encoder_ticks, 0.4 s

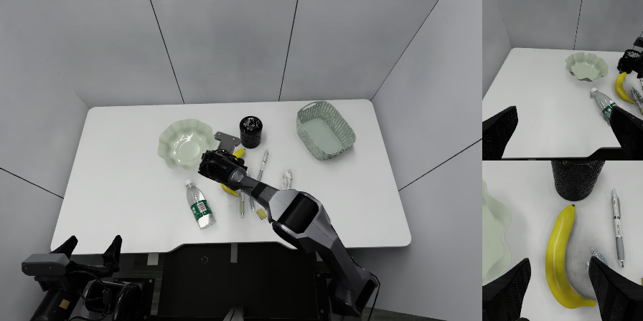R joints 51 133 -107 -31 62 84, 395 14 98, 45 -14 -88, -34 -94 -3, 62. L joints -7 0 -31 7 62 -10, 114 309 281, 88 -5 -47, -2 -100 7, 100. Camera 17 -36 899, 43 1 -90, -2 -100 -2
2627,3558,834,1691,2751,3002,62,1965,2053,1696,2126,2748,1931,100

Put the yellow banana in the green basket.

2646,3610,809,1660,2746,3043,62,1965,2053,1696,2126,2748,1931,100
